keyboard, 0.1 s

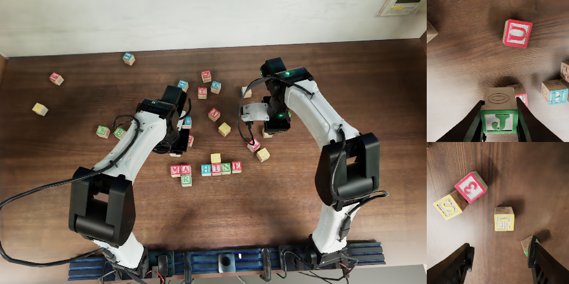R 169 806 371, 0 100 2, -5 -2 100, 57. L -122 813 293, 1 100 2, 100 0 -9, 30. Camera 908, -1 93 36, 100 1 0

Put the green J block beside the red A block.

R> f6 s2 k1 L> d2 f5 s2 k1 q1 x16
